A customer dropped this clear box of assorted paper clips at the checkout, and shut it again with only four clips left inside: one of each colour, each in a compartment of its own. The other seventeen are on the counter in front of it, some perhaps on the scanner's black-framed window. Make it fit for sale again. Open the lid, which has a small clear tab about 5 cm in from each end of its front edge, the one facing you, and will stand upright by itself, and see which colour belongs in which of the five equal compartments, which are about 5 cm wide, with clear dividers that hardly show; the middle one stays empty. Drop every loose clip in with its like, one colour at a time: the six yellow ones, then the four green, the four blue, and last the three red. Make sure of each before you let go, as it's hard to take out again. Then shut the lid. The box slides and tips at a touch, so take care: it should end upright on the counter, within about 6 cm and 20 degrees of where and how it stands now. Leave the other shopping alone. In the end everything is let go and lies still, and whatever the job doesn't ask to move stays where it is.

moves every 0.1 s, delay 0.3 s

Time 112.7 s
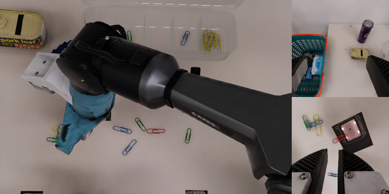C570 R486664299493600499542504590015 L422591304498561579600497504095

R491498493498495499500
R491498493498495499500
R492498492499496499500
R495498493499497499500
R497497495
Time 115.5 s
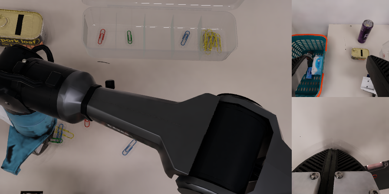C570 R467673292497600495533506594000 L422591304498561579600497504095

R502511501
R502511500
R503511500
R500511496
R497510492
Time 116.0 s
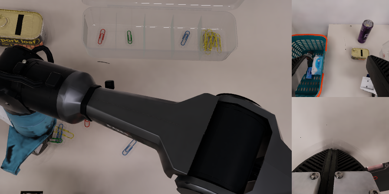C570 R466673292496600495533506594000 L422591304498561579600497504095

R494510489
R492510486
R491510486
R492510486
R496509490
R499509494
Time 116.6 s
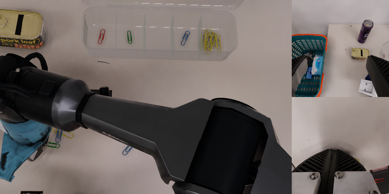C570 R464673289495600495534506594000 L422591304498561579600497504095

R502502497
R502495498
R502486498500501500516
R502478499501501502516
R515480506501501502510
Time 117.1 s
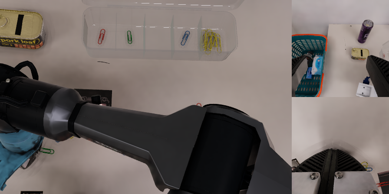C570 R462673287495600495534506594000 L422591304498561579600497504095

R527483511
R534490513
R526495512
R520496511
R516496509
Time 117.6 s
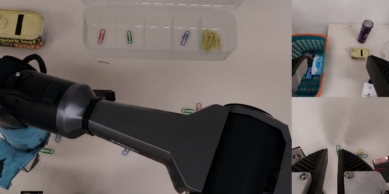C570 R467667287495600495533506594015 L422591304498561579600497504095

R516496508501501501500
R515496509
R512497508
R511497507
R509498507
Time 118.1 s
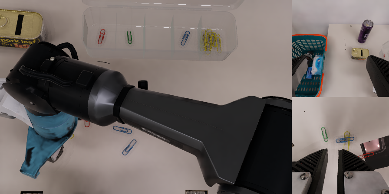C570 R476666290496600495534506594015 L422591304498561579600497504095

R509497507
R509498507
R508498506
R505498504
R502498503
